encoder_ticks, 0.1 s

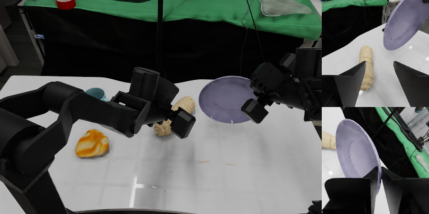R joints 0 75 35 8 -12 -48, 378 -218 218, 83 20 -53, 51 -66 55, 5. L joints -29 96 40 21 14 10, 355 7 160, 58 -60 -56, -72 -69 -1, 53. Camera -106 77 668, 68 -4 -73, -6 -100 0
2043,2903,2447,2134,1915,1504,5,1720,3142,2509,2284,2211,2167,53

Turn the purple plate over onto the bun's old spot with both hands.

2072,2900,2445,2150,1916,1407,0,1712,3133,2423,2466,2231,2145,50
